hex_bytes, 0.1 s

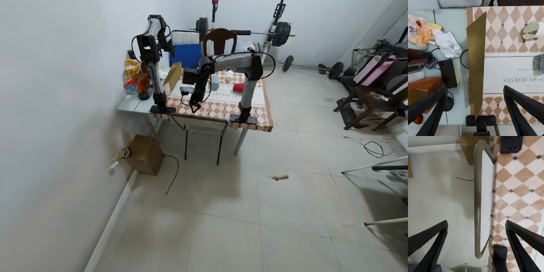R -52 548 623, -25 97 -4, 16 8 98, 98. L -291 486 1140, 4 96 27, 99 0 -16, 97. Camera 737, 0 81 59, 100 0 0

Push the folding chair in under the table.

done
